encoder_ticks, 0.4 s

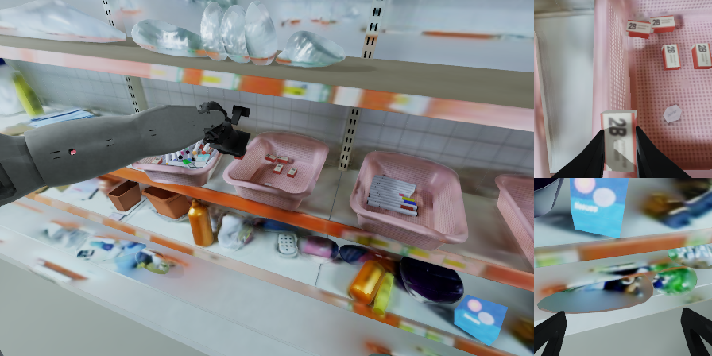R joints 5 -8 1 97 0 -40 -1, 600 -278 -201, 79 -8 -61, 1 -99 14, 89. L joints 58 83 -61 -101 112 41 -39, 634 538 138, 64 16 -75, 20 -98 -4, 23. Torso joints -43. Base. Head 33 36. Camera 112 80 546, 66 45 -59, 57 -82 1
2109,1959,2057,3151,2047,1594,2038,89,2713,2994,1351,895,3323,2509,1601,23,-43,0,0,2048,2424,2458

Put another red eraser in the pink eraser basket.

2109,1959,2057,3151,2047,1594,2038,89,2685,2875,1405,887,3368,2497,1463,0,-43,0,0,2048,2423,2458
